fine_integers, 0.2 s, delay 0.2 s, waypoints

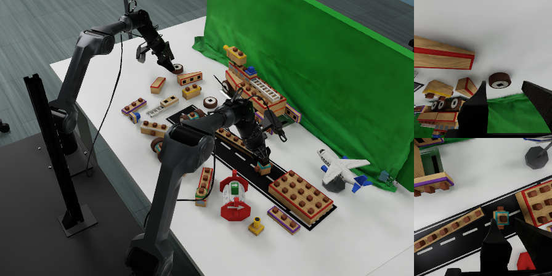R 465 -133 64, 37 -9 -92, -22 -97 1, 39. L 513 504 37, 43 -25 -87, 48 88 -1, 76. Camera -192 -832 994, 41 62 -67, 84 -55 0
46461,-13281,6356,30152,-3420,5965,3854,51260,50411,3709,6471,25553,-1892,7615

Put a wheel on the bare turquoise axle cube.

47044,-13685,4794,30172,-3494,6026,3750,52167,49710,2186,6801,25450,-1842,7526
